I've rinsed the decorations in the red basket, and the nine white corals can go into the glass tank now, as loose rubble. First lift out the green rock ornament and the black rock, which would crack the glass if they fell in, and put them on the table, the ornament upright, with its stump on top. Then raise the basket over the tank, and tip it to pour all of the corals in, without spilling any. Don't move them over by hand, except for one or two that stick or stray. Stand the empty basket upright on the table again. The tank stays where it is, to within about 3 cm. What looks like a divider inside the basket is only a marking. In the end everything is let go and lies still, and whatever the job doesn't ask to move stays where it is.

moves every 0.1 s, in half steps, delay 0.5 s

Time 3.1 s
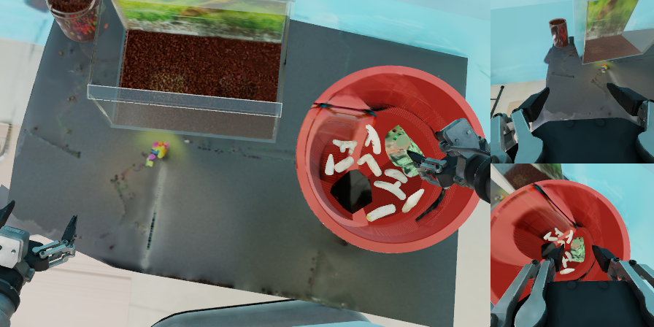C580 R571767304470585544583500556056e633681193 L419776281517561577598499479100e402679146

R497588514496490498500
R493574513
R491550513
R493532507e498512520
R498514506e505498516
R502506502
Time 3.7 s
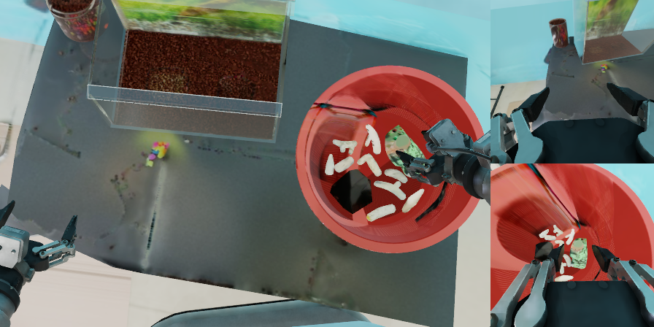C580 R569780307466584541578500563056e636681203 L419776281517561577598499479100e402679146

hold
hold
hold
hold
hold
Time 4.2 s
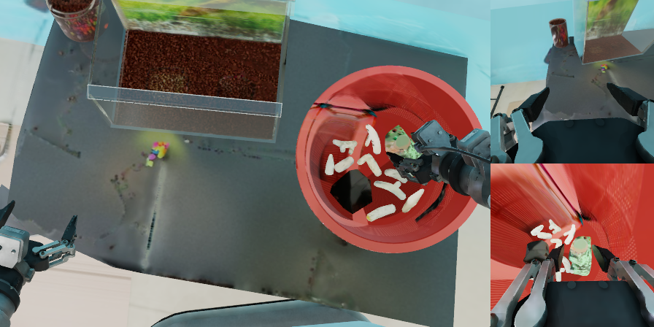C580 R568790309466585540577501564056e634686208 L419776281517561577598499479100e402679146

hold
R500498500500500500460
R500498500500500500460
R500500500502500500460
R500500500502500500474e509486513
R500502498500500500482e509486513
R500502496498498498482
R498500498498500500482
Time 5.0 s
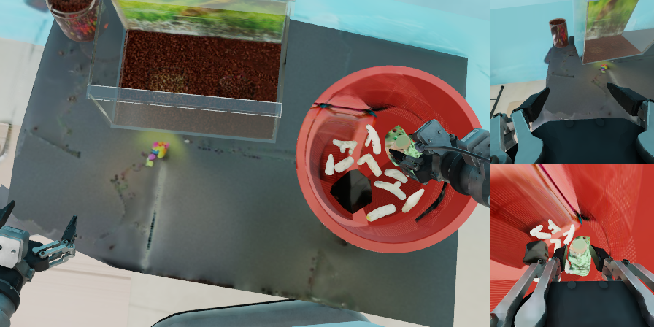C580 R568790309466585541577501563035e634686208 L419776281517561577598499479100e402679146

hold
hold
hold
R496484498
R492466495500498500490
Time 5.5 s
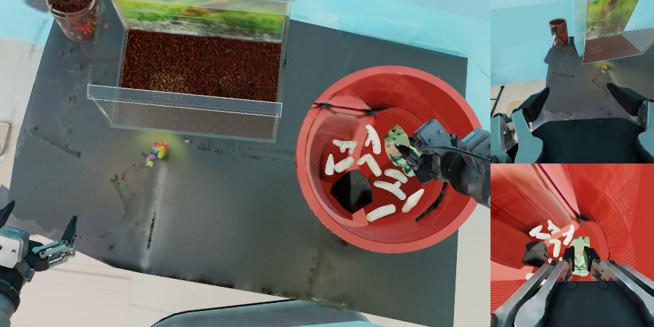C580 R568790309466585541577500563018e635684210 L419776281517561577598499479100e402679146

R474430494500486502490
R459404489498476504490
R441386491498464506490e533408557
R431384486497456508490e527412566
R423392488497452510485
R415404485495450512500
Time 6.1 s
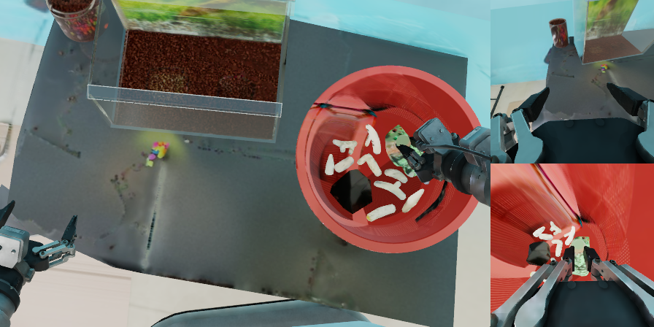C580 R567785308465585539576501565018e637681211 L419776281517561577598499479100e402679146

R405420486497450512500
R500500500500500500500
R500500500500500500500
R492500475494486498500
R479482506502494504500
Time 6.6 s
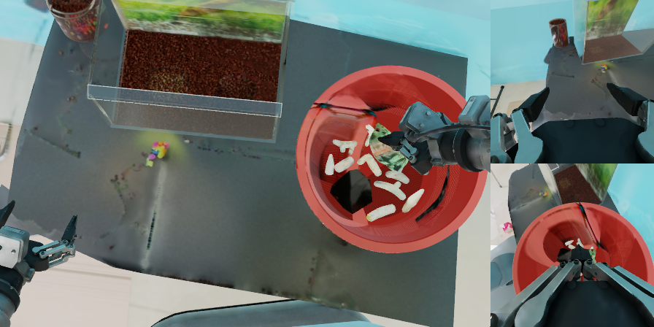C580 R551759304448584519548510587000e642665223 L419776281517561577598499479100e402679146

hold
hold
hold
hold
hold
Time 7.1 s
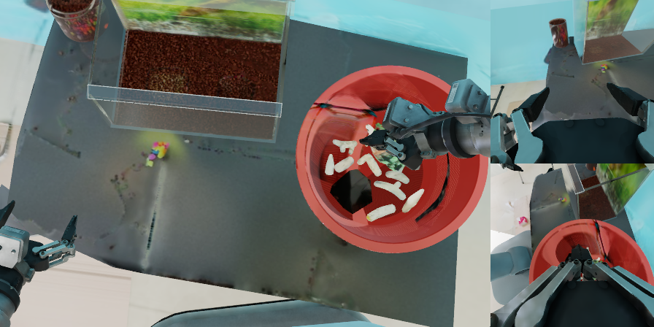C580 R545753302444582510535512593000e641670226 L419776281517561577598499479100e402679146

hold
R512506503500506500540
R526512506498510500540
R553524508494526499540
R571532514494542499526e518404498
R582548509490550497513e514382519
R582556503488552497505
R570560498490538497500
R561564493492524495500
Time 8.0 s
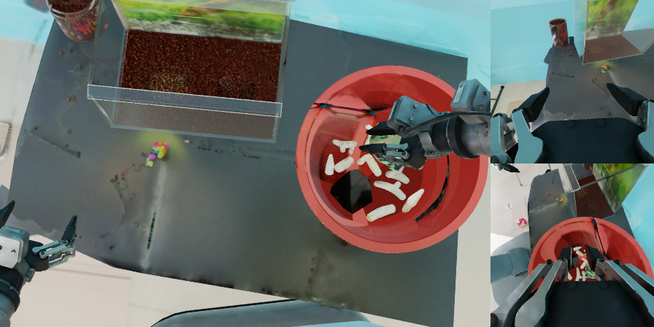C580 R548754303444582513541514590034e642666226 L419776281517561577598499479100e402679146

R536548501496514500500
R522534500e499560460
R507512509
R503500510
R499496506
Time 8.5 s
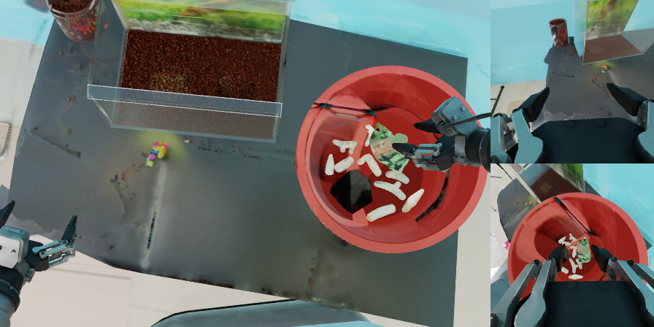C580 R565765307453583529572518566053e644646230 L419776281517561577598499479100e402679146

hold
hold
R498512504504494500495
R493524507508488501495
R489540509514478499500
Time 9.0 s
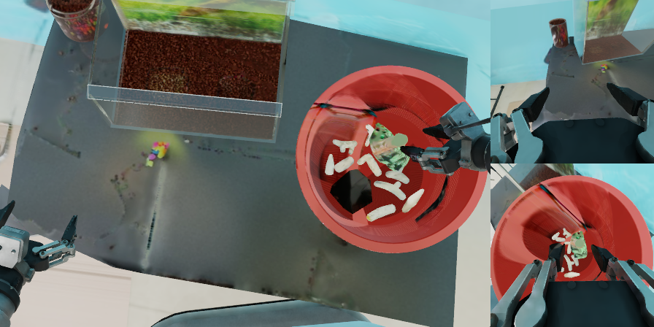C580 R569771307454584529575519563053e644657223 L419776281517561577598499479100e402679146

R487546513522468500500
R487550511516476501500
R491552509510486499500
R489536507506494501500
R492524503
R498512502
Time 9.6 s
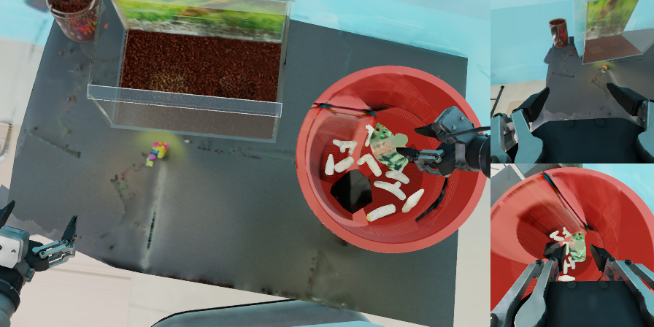C580 R567777308450581530565513575048e642667220 L419776281517561577598499479100e402679146

hold
hold
hold
hold
R500500500500500500460
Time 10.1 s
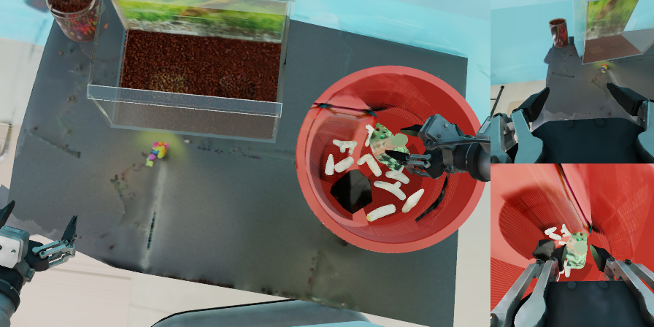C580 R565787309447579530558507581048e638679219 L419776281517561577598499479100e402679146

R500500500500500500460
R500500500500500500463
R500500500500500500480
R500500502500500500482
R500500502500500500482
R500500500500500500482
